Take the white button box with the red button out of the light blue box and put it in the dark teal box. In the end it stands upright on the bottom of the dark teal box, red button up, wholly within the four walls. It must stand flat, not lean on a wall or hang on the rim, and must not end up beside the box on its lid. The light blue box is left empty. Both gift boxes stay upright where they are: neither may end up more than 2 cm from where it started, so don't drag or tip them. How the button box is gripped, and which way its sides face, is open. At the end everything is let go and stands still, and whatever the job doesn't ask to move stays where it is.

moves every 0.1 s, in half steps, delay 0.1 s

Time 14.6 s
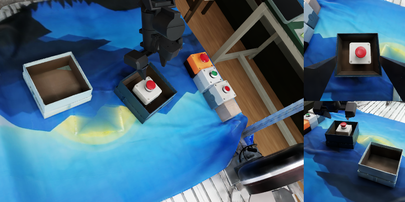C556 R558654362536587466429501429086

hold
hold
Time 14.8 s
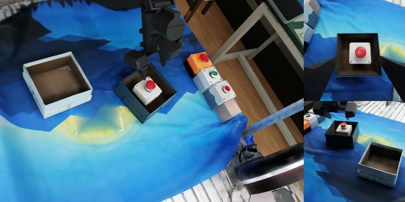C556 R558654362536587466429501429086

hold
hold
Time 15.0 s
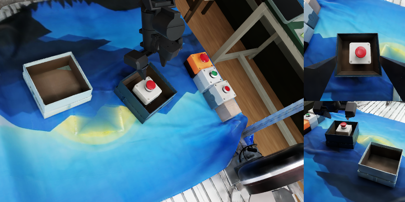C556 R558654362536587466429501429086

done
